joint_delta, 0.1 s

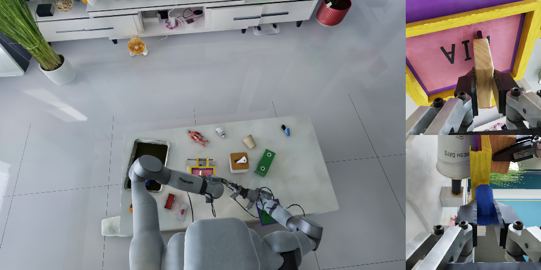R joints -52 50 -31 59 -71 19 57, 393 -88 98, 55 83 1, -2 0 100, 18. L joints -16 -81 95 -100 43 13 75, 411 24 129, 47 18 -86, 8 97 24, 14. Camera 69 29 1474, 42 -2 -91, -7 -100 -1

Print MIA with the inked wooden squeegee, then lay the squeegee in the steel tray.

R500508499508502495483482 L501501500499500498497486
